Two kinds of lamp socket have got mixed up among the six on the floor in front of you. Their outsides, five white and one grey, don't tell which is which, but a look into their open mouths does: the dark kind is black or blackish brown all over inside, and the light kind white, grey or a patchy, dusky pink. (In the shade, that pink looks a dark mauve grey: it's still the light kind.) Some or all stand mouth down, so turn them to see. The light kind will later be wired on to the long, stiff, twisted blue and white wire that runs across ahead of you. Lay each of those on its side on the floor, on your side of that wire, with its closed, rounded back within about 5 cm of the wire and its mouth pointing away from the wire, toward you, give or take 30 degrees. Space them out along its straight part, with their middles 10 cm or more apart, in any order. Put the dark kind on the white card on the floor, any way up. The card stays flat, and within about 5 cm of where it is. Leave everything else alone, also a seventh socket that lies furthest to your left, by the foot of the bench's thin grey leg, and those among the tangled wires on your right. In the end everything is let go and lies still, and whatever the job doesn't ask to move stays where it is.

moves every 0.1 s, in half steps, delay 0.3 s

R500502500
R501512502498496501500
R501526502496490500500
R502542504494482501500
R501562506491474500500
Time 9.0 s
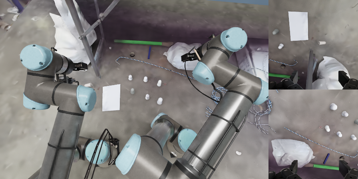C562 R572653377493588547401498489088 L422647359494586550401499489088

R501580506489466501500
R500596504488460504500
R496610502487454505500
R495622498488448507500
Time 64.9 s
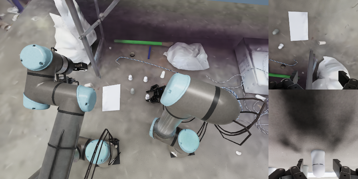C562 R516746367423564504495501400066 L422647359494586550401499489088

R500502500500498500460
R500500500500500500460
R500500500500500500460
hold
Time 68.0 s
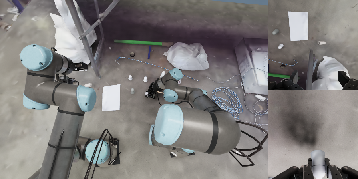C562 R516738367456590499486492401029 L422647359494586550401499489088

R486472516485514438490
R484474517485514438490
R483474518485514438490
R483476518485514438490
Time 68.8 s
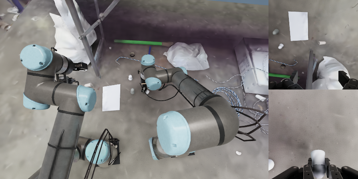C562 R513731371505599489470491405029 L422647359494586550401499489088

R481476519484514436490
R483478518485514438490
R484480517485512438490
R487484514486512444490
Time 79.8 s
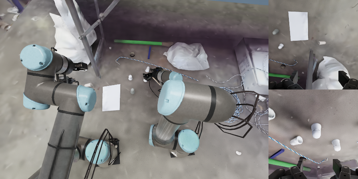C562 R518721405454565561421500439066 L422647359494586550401499489088

R494544506
R494546506
R493546504
R493548504
R493548504
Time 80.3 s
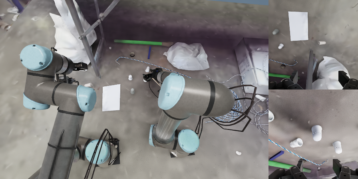C562 R518725406454565561421500439066 L422647359494586550401499489088

R494548506
R494548506
R494546506
R494542506
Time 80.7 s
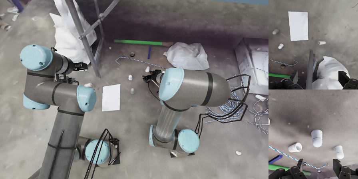C562 R517730406454565561421500439066 L422647359494586550401499489088

R494536506
R494532506
R494530506
R496528505
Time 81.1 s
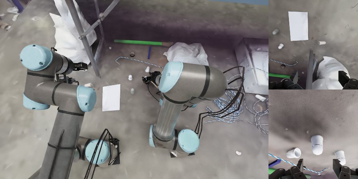C562 R516736407454565560421500439066 L422647359494586550401499489088

R496526505
R496522505
R496520505
R497518504
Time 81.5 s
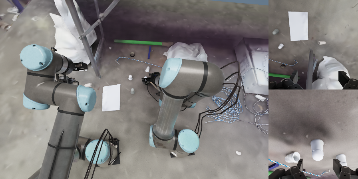C562 R516739407454565560421500439066 L422647359494586550401499489088

R497516504
R497516504
R497514504
R497512504
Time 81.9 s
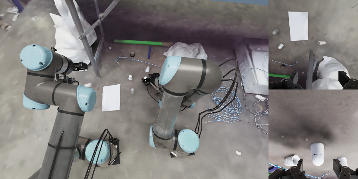C562 R516742408454565560421500439066 L422647359494586550401499489088

R497510504
R496510502
R496510502
R496508502
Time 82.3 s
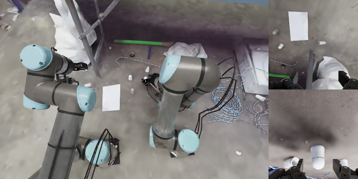C562 R516743408454565560421500439066 L422647359494586550401499489088

R497508504
R497508504
R497508504
R499508503
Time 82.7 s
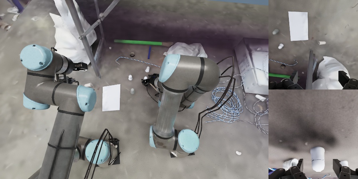C562 R515744408454565560421500439066 L422647359494586550401499489088

R498508501
R498508501
R496508502
R496506502
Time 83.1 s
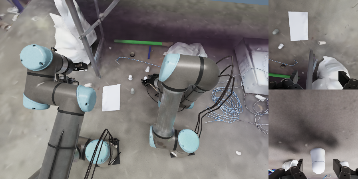C562 R515745408454565560421500439066 L422647359494586550401499489088

R497504504
hold
hold
hold
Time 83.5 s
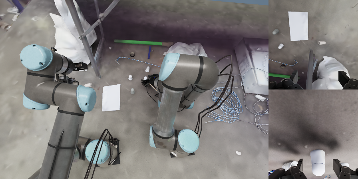C562 R515746408454565560421500439066 L422647359494586550401499489088

hold
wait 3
R501500497500500500460
R501500497500500500460
R501500497500500500460
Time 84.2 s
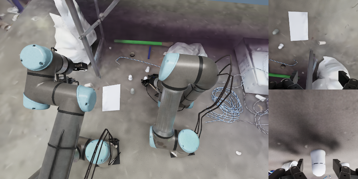C562 R515746409454565561421500439066 L422647359494586550401499489088

hold
R500498500500500500460
R500498500503500501463
R501498502503500501470
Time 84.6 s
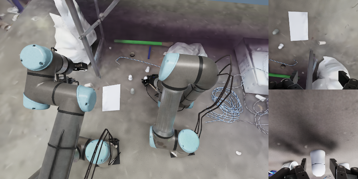C562 R515747408454565560421500439038 L422647359494586550401499489088

R501498502503500501470
R500490500500500500470
R500480500
R500482500
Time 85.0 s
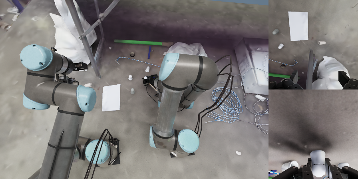C562 R515746408453564561421500439031 L422647359494586550401499489088

R500484500
R500490500
R500494500
hold
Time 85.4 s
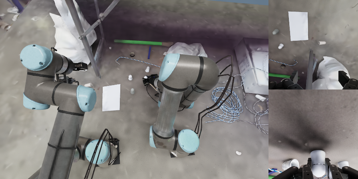C562 R515744408453564561421500439031 L422647359494586550401499489088

hold
hold
hold
hold
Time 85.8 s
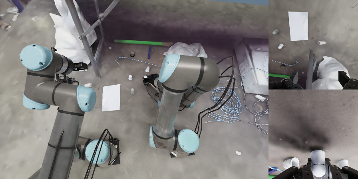C562 R515744408454564561421500439030 L422647359494586550401499489088

hold
R500498500496500497490
R500496500494498494490
R500486500483498484490
R500478500471498475490
R499472498460498467490
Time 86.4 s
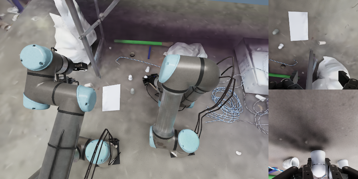C562 R515744408454565560421500439030 L422647359494586550401499489088

R498466496454498461490
R494462494451496458490
R492460493450496456490
R487460493447496456490
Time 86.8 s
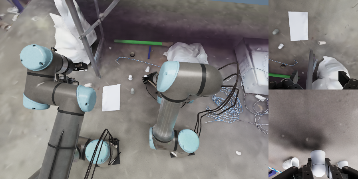C562 R515742409461577551421501438030 L422647359494586550401499489088

R486462494447496456490
R481464494447496456490
R479464495447496456490
R476466497447498456490
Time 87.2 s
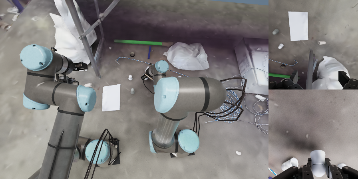C562 R514738408476592532422501437030 L422647359494586550401499489088

R475470495446498454490
R473472496446498454490
R473472496446496454490
R471474497446496454490
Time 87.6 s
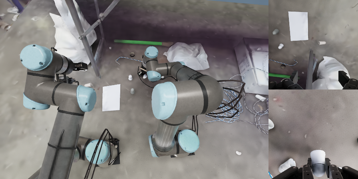C562 R511733408493599510424501435030 L422647359494586550401499489088

R471474497446496454490
R470474498446496454490
R470476500447498456490
R472476499447498456490
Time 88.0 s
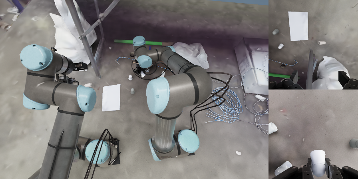C562 R508730407512598487425501434030 L422647359494586550401499489088

R475478500447498456490
R479484500453498459490
R484488499461498464490
R488494499473498476490
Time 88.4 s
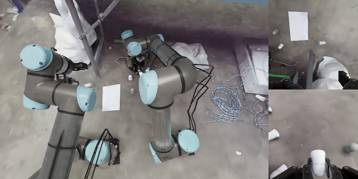C562 R504727407530589467426500433030 L422647359494586550401499489088

R494498501483498484490
R496502502491500491490
R498504501495500496490
R498506501
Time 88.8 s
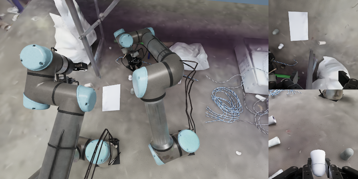C562 R502725407542578454427500432030 L422647359494586550401499489088

R500506500
R501506502
R501504502
hold
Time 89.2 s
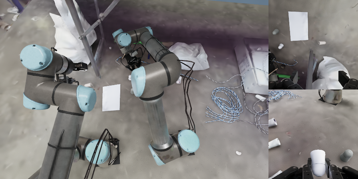C562 R502725407544577453427500432030 L422647359494586550401499489088

hold
hold
hold
R488504490501504502490
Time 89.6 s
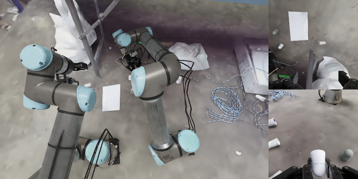C562 R502725407544577453427500432030 L422647359494586550401499489088

R456520460504516503490
R412542415506534503490
R362562363507552505490
R321576316507570505490
R351562343505558504490
R339562320502566504490
R338558305498570501490
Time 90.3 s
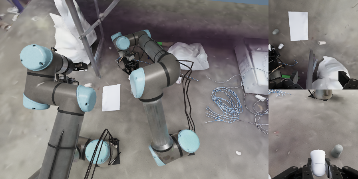C562 R491731397535579449417500444030 L422647359494586550401499489088

R374542343496556500490
R373538334493558499490
R389530346490552498490
R410522369492544498490
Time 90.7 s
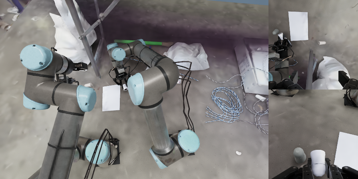C562 R472739375518579442405500470030 L422647359494586550401499489088

R436514405495530498490
R461506439495518498490
R480502466497510499490
R490500481
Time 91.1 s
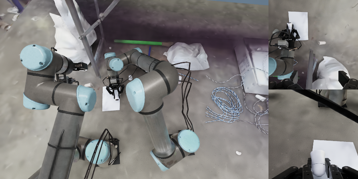C562 R459743358506577437401500489030 L422647359494586550401499489088

R494498489
R497498495
R498498496
hold
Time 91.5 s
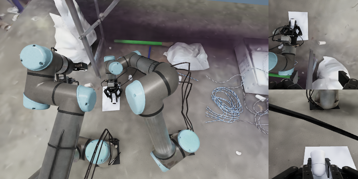C562 R457744355504576436400500494030 L422647359494586550401499489088

hold
hold
hold
R501504502
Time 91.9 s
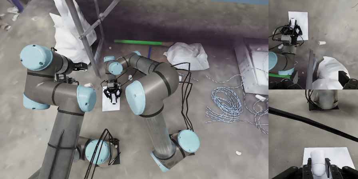C562 R457743354504577436400500494030 L422647359494586550401499489088

R501506502
R501508502
R501510502
R502512499
R502514499
R502514499
R502514499
R502514499
R500512500
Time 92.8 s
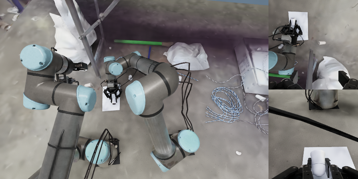C562 R457744354504577436400500494031 L422647359494586550401499489088

R500512500
R500512500
R500512500
R502514499
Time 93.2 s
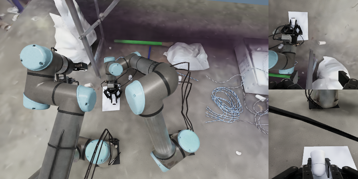C562 R457745354504577436400500494031 L422647359494586550401499489088

R502512499
R502510499
R502508499
R502506499
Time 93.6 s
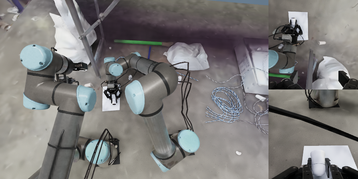C562 R457746354504577436400500494031 L422647359494586550401499489088

R501504502
R501504502
hold
hold
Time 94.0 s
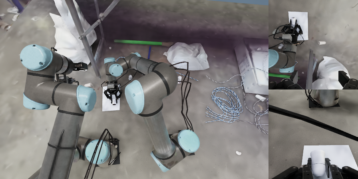C562 R457747354504577436400500494031 L422647359494586550401499489088

hold
hold
hold
hold
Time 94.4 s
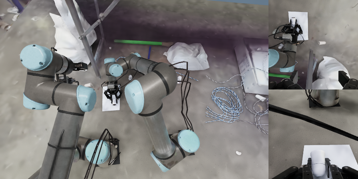C562 R457747354504576436400500494031 L422647359494586550401499489088

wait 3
R499498498500500500536
R499498498500500500536
R499498498500500500536
R499498498500500500536
R500496500504500500531
R500494500507500501514
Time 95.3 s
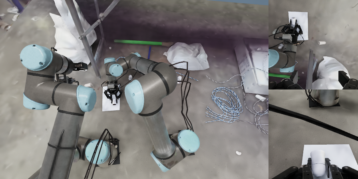C562 R457747354504576436400500494035 L422647359494586550401499489088

R500488500523498501500
R501484502536498504500
R502478504548498504500
R503472505557498506500
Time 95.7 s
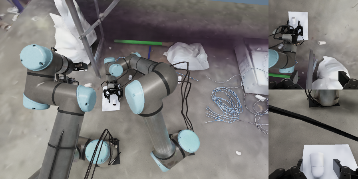C562 R457747354504578437400500494067 L422647359494586550401499489088

R506470508562498506500
R509470509565498507500
R513470511565498507500
R514470513565498507500
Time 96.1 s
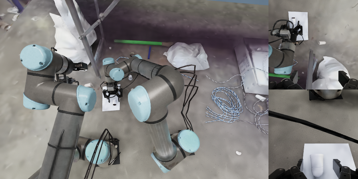C562 R457744355503589455400499493067 L422647359494586550401499489088

R516472514565498507500
R517472516565498507500
R520474517565498507500
R523474517565498507500
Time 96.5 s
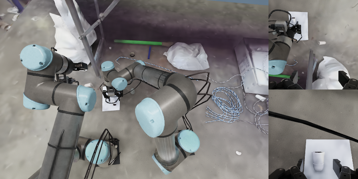C562 R458740356500598480400499491067 L422647359494586550401499489088

R523474517565498507500
R523476517565498507500
R525476518565498507500
R525476518565498507500
